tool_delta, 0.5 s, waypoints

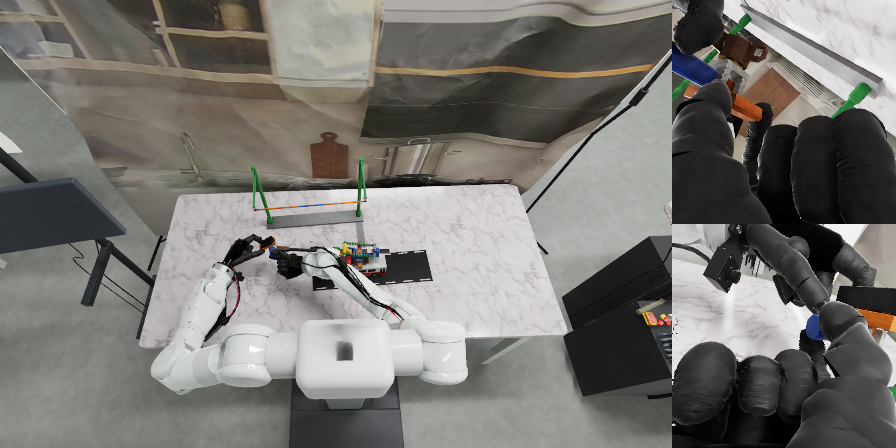R -265 1218 622, -78 -28 56, 44 -88 19, 13, tips 9 -150 193, -4 -158 183, -12 -132 120, 20 -127 119, 24 -145 107. L -309 1219 650, 97 9 21, -22 15 96, 24, tips -11 141 208, -6 167 193, -15 134 118, 3 130 110, 11 131 104. Camera 1382, -2 85 52, 100 2 0

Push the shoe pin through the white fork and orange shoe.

R499501500500500499516t494506504i497494504r500500500 L500497503501500500476t499500500i500500500r500500500
